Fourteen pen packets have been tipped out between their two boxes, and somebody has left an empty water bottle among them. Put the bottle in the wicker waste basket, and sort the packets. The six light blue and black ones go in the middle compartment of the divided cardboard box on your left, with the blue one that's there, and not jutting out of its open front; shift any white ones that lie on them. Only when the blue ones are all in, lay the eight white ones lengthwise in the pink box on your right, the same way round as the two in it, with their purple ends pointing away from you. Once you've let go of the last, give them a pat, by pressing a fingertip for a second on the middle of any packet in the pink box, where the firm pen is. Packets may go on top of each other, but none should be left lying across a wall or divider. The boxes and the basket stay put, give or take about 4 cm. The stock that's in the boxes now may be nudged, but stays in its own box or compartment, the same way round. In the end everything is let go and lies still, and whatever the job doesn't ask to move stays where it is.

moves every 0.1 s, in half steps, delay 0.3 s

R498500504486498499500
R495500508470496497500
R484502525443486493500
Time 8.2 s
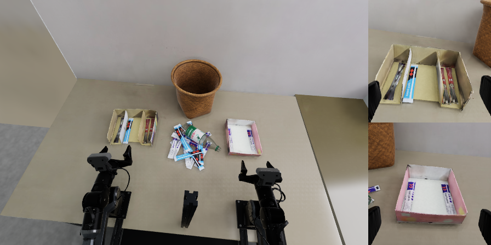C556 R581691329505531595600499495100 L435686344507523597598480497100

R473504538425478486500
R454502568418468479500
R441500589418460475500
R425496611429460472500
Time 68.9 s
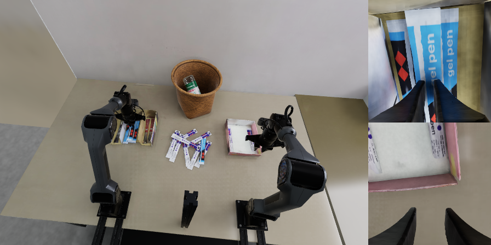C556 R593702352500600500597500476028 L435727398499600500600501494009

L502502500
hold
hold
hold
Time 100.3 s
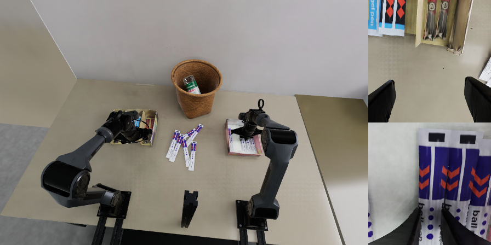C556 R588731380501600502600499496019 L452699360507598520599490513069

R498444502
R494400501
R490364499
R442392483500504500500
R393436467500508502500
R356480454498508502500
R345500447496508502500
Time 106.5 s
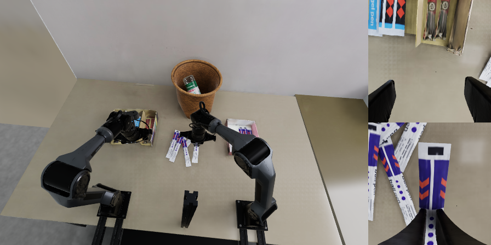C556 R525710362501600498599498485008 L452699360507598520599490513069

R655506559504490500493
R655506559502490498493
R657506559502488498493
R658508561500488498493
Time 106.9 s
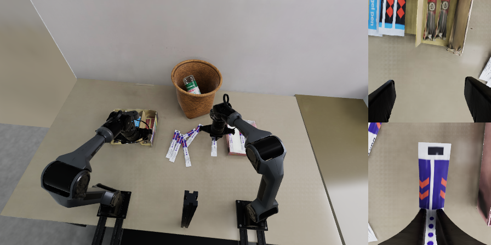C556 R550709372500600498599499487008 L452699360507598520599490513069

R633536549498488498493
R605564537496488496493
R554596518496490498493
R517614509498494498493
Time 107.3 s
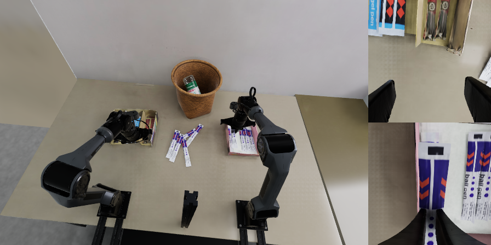C556 R576709382500600501600500491008 L452699360507598520599490513069

R496602502
R494586499
R494554501
R494532501
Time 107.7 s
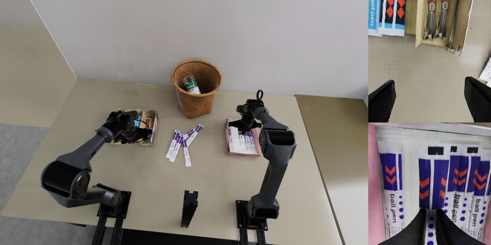C556 R582724383500600498600500494008 L452699360507598520599490513069

R496520500
R496516498
R496516498
R496516498
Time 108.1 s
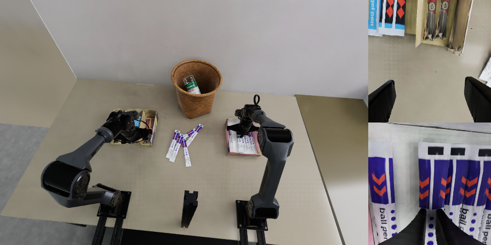C556 R582728383500600499600500494008 L452699360507598520599490513069

R496514496
R498510496
R498504498
hold
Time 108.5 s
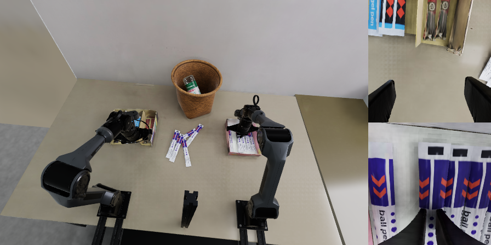C556 R582730383500600498600500495008 L452699360507598520599490513069

hold
hold
hold
R500500500500500500514
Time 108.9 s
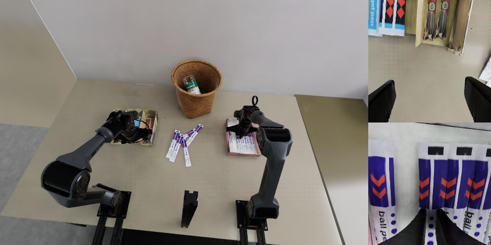C556 R582730383501600498600499495008 L452699360507598520599490513069

R500500500500500500511
R500500500500500500508
hold
hold
hold
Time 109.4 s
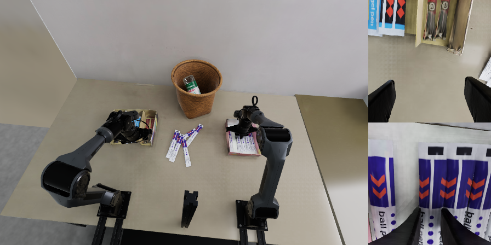C556 R582730383501600498600499495019 L452699360507598520599490513069

R500472500
R500442500
R492398499
R486364499
R434394483502494500500
R387440465502490500500
R350484452500488500500
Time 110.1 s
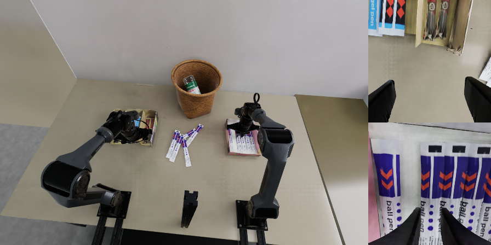C556 R581719383501600498600499495019 L452699360507598520599490513069

R339502445500488500500
R341506449502488502505
R342506455504488504505
R342504455504490504500
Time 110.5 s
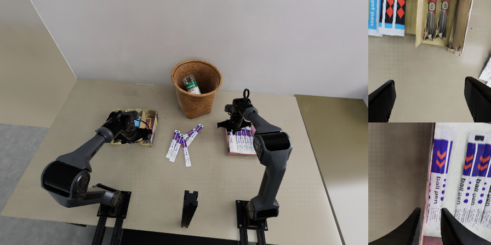C556 R560714377502600497600498503019 L452699360507598520599490513069

R340506455502492504500
R342510457502494504500
R344512459500494504500
R375508464
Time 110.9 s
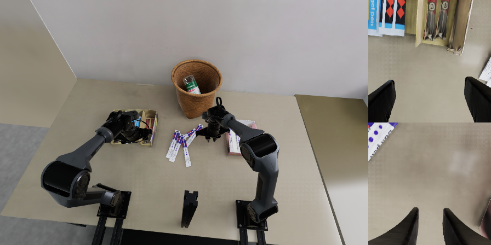C556 R534716369503600500599497512023 L452699360507598520599490513069

R405504472
R450500482
R479498490
R496496494
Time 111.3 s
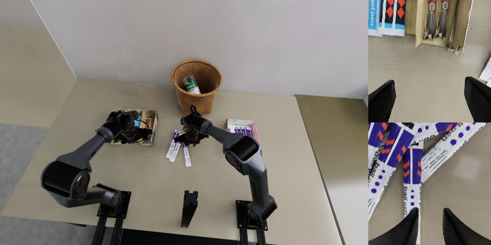C556 R511718363501600502599499515023 L452699360507598520599490513069

R500496496
R500496496
R500496496
R498496498
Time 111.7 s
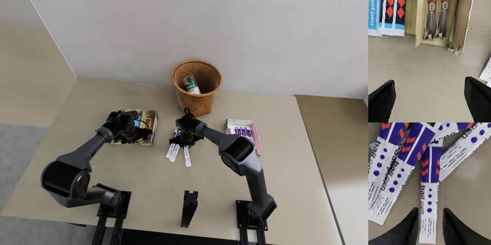C556 R509718362501600501599499515023 L452699360507598520599490513069

hold
hold
hold
hold
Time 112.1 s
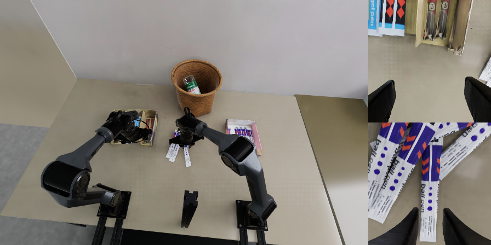C556 R508718362501600500599499514023 L452699360507598520599490513069

hold
R502534500
R502566500
R504584500
R502586500
R498554502
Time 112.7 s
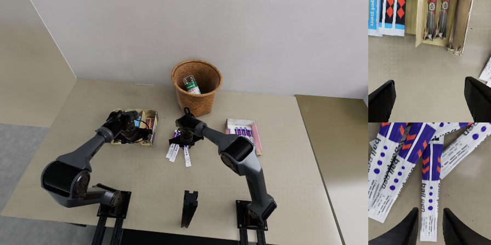C556 R509721361502600499599498514023 L452699360507598520599490513069

R496526502
R496508502
R496504500
R496504502
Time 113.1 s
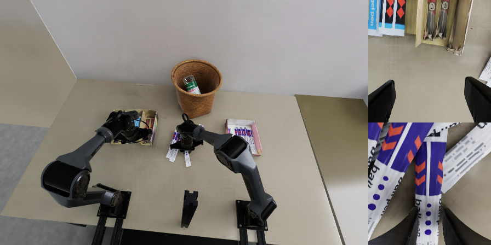C556 R510731361502600499599498514023 L452699360507598520599490513069

R498504500
R500504498500498500477
R502504496500498500477
R504488496500500498491
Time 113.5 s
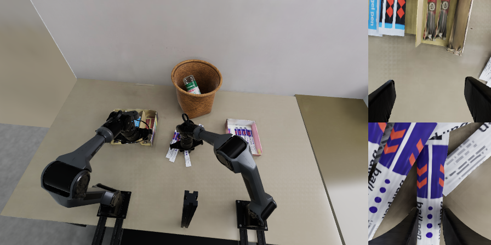C556 R509731362501600500599499514023 L452699360507598520599490513069

R504472496500500498493
R504428498500498500493
R502386500502498502493
R500372504504498504493
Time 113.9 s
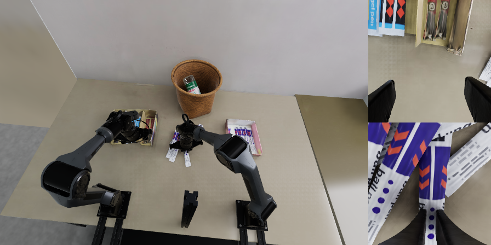C556 R508731362501600500599499513008 L452699360507598520599490513069

R499380506506500503493
R502422506
R504454504
R506474505
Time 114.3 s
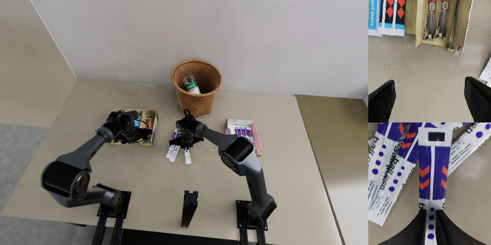C556 R508716361499600501599500514008 L452699360507598520599490513069

R504478506
R505478508
R505478508
R505480508
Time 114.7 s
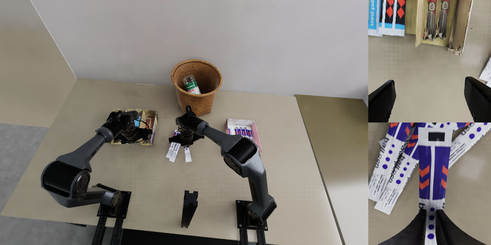C556 R508713361499600501599500514008 L452699360507598520599490513069

R502486506
R502494504
hold
hold
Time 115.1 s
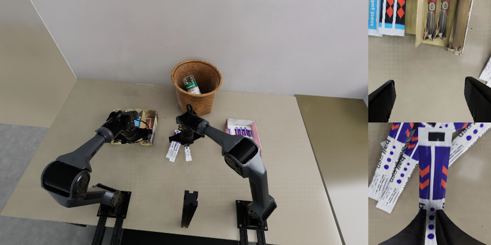C556 R508711362499600502599500514008 L452699360507598520599490513069

hold
R529500508
R557500515
R605502529500504500493
R636506539500508500493
R652506545502510500493
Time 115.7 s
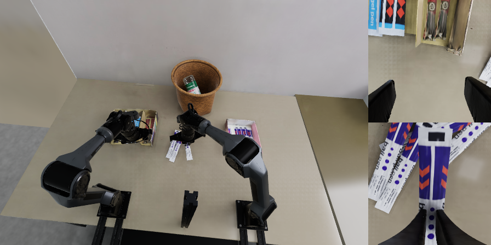C556 R512710363500600502599500513008 L452699360507598520599490513069

R658506547502510500493
R658506547504510500493
R661506549504510500493
R661506549502510500493
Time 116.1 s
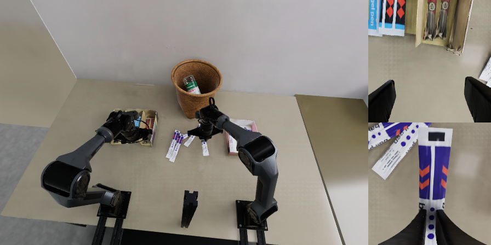C556 R537710369500600501600500506008 L452699360507598520599490513069

R660506547502510500493
R634534539502508498493
R605562533500506498493
R552598520
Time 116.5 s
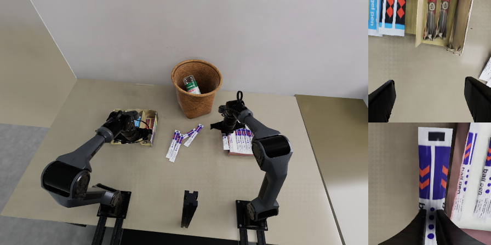C556 R564709377500600503600500497008 L452699360507598520599490513069

R513618509
R492608501
R488590497
R490556499
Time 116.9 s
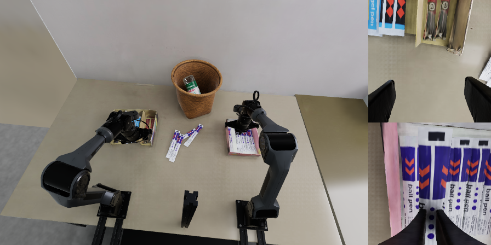C556 R577720381501600503600499494008 L452699360507598520599490513069

R492532499
R492520499
R492516497
R492516497
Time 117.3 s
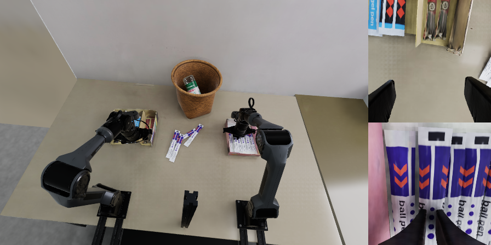C556 R577729381501600503600499494008 L452699360507598520599490513069

R492516497
R494514497
R496510496
R498506498
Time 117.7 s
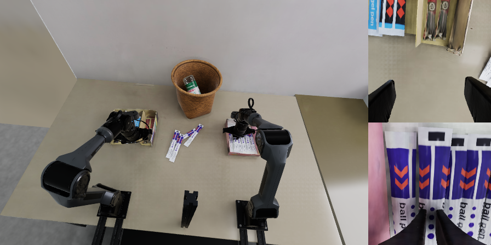C556 R577730381501600503600499494008 L452699360507598520599490513069

hold
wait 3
R498502498500500500514 L474500502500488500500
R498502498500500500511 L446500505500478500500
R500468498500500500508 L406498506500460500500
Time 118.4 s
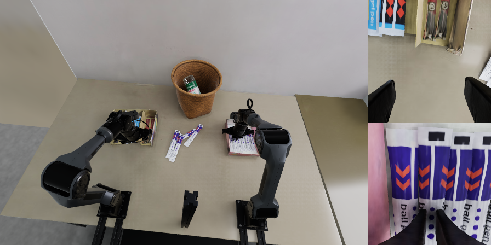C556 R576731381501600503600499495008 L452699360507598520599490513069

R500434498 L380498508500448500500
R488390497 L390498505500452500500
R476352502 L414500503500462498500
R418384499506506501500 L452500500498480498500
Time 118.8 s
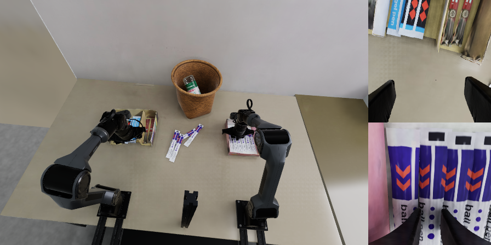C556 R576730380501600502600499495018 L439699362503598522594490532069

R369432491508508501500 L480500498498492498500
R332474484508512501500 L496500498
R324486485510514501500
R327488490512516503505
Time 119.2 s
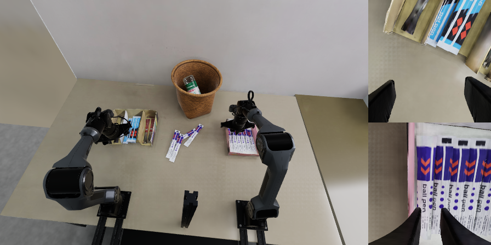C556 R565714380501600503600499494018 L428699362499597522588490546069

R327492494512518505505
R327496494513522507500
R327496494513524507500
R329494492511526507500
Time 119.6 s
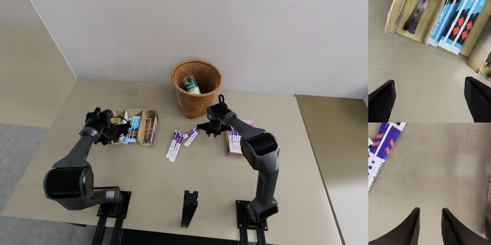C556 R534715377501600507599500489023 L428699362500598522588490546069

R333494492509528509500
R369492491505524508500
R403492494502522506500
R454488500502514502500
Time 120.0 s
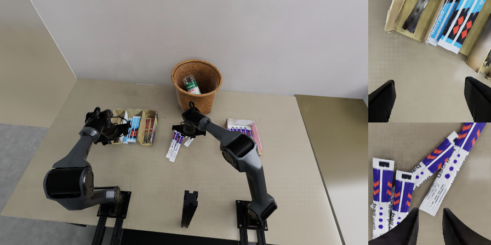C556 R504717375497599514597506478023 L428699362500598522588489547069

R486486503502508498500
R504482504
R508482505
R506482505
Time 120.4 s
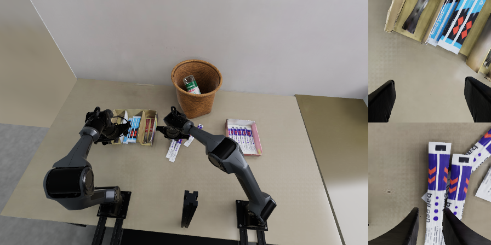C556 R491718374496599516595509470023 L428699362500598522588490547069

R506482505
R504484504
R504490504
R502492504
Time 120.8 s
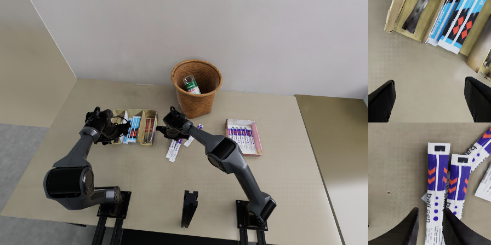C556 R491717374497599516595508470023 L428699362500598522588490547069

R502492502
R502494502
R502494502
R502496502
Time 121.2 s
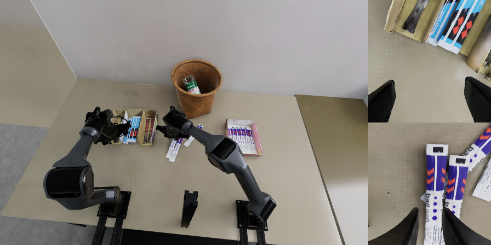C556 R492717374498599516595507469023 L428699362500598522588490547069

hold
hold
hold
hold
hold
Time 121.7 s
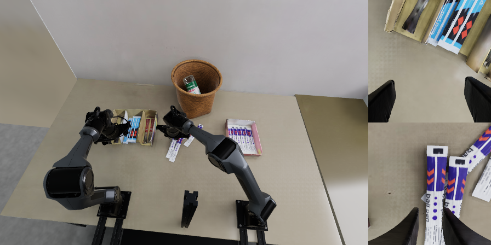C556 R492716374497599516595508469023 L428699362500598522588490547069

R502534500496500496500
R506566501489500493500
R506584503489500491500
R504592504487500491500
R498560502492500495500
R494532502
R494512501
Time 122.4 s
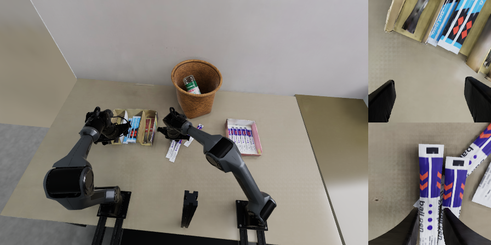C556 R494726375502599511595501468023 L428699362500598522588490547069

R494508501
R494508499
R494508499
R496508498498500500477
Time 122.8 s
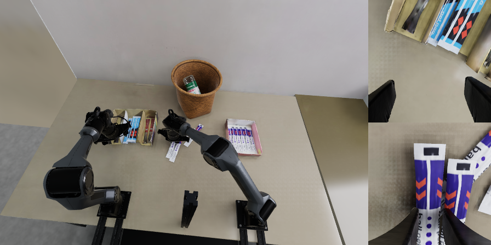C556 R494729375503599510595500468023 L428699362500598522588490547069

R498508498498500500477
R498490498500500502491
R500476498502500504493
R500438500509500507493
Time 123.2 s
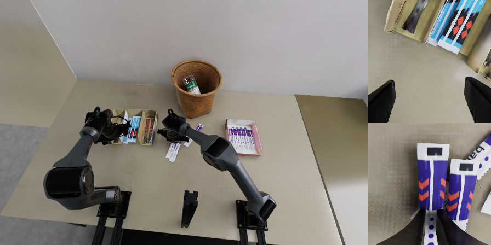C556 R493729375503599510595501468009 L428699362500598522588490547069

R500400500513500513493
R498390502515500515493
R498398504515500513493
R500438502509500507493
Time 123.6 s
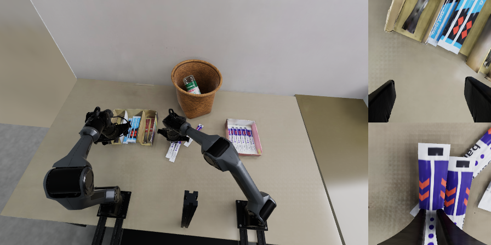C556 R493723375500599512595504468009 L428699362500598522588490547069

R502468500
R506486499
R506490499
R504490500
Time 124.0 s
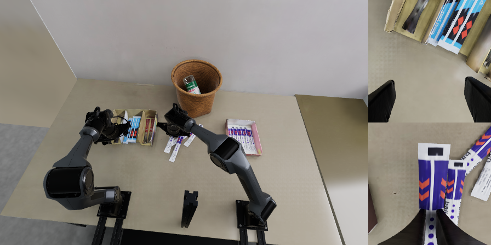C556 R492712375494598518594511468009 L428699362500598522588490547069

R504490500
R504490500
R502494500
hold
hold
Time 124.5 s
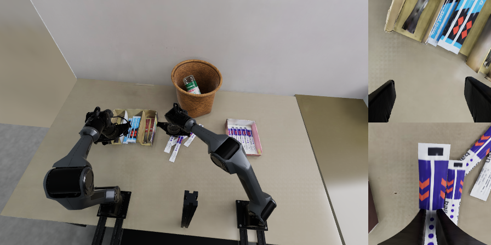C556 R492711375494598518594511468009 L428699362500598522588490547069

hold
R530500503500496498493
R561500505499492494493
R609500511497486492493
R636498519497480492493
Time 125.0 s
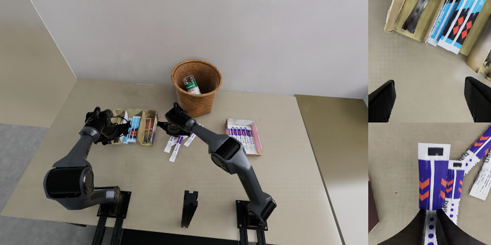C556 R494711375495598517594511469009 L428699362500598522588490547069

R654498521497480492493
R658498521495480492493
R658500519496482494493
R658500517494482495493
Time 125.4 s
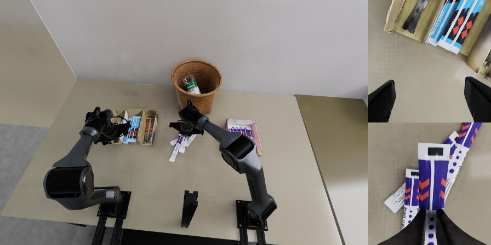C556 R516710376500599514597503477009 L428699362500598522588490547069

R658502517494486497493
R660502517492486499493
R660502519492488501493
R660500519492490501493
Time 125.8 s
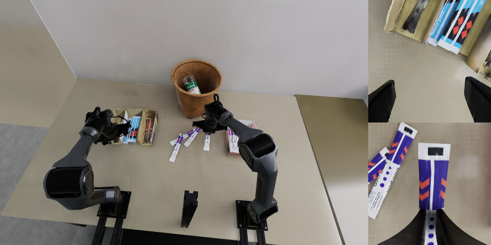C556 R544710378503600509599498485009 L428699362500598522588490547069

R660500515492490501493
R660502513490490503493
R647518512490490503493
R636538513488490505493
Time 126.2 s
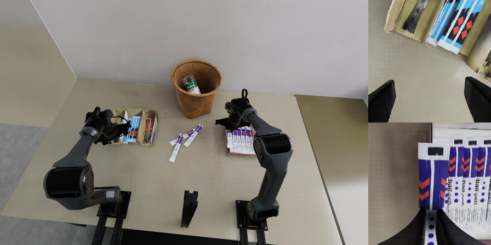C556 R572710381503600505599497490009 L428699362500598522588490547069

R577576508490492505493
R524604504494494504493
R490600505
R483586507
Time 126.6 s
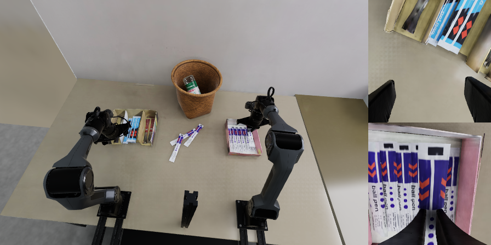C556 R596714382502600499600498495009 L428699362500598522588490547069

R485552509
R487528509
R489516507
R489514507
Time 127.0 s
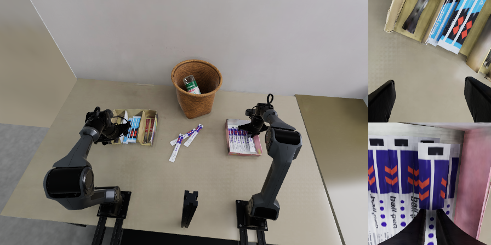C556 R596726382501600498600498496009 L428699362500598522588490547069

R488514505
R490510503
R494506502
R498504500
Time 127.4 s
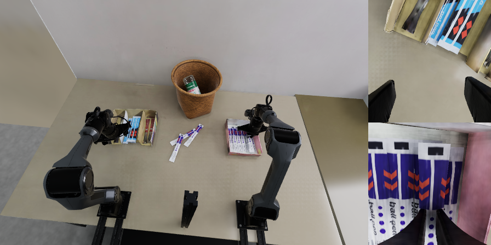C556 R595728382501600498600499496009 L428699362500598522588490547069

hold
hold
hold
R500500500498500500514
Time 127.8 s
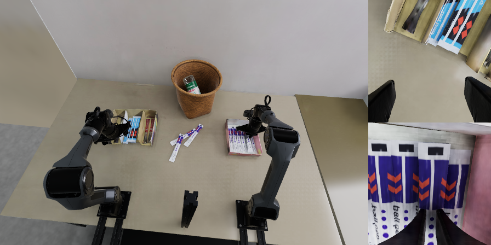C556 R594728383501600499600499496009 L428699362500598522588490547069

R500500500498500500511
R500500500498500500507
hold
R500496504
R500496502
